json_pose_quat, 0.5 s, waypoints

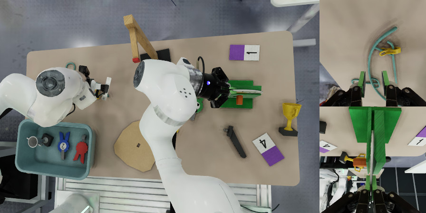R 560 -316 154, -4 -72 -69, 100 -4 -1, 5. L 603 246 86, 16 25 -95, -98 14 -13, 33. Camera 467 -210 860, 5 19 -98, 1 -98 -19
{"right": {"position": [0.560, -0.316, 0.154], "rotation": [0.269, 0.662, 0.638, -0.287], "gripper": 0.005}, "left": {"position": [0.603, 0.246, 0.086], "rotation": [0.148, -0.656, 0.739, 0.041], "gripper": 0.033}}

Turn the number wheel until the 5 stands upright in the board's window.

{"right": {"position": [0.561, -0.317, 0.157], "rotation": [0.262, 0.667, 0.638, -0.282], "gripper": 0.000}, "left": {"position": [0.612, 0.299, 0.083], "rotation": [0.138, -0.694, 0.702, 0.085], "gripper": 0.034}}
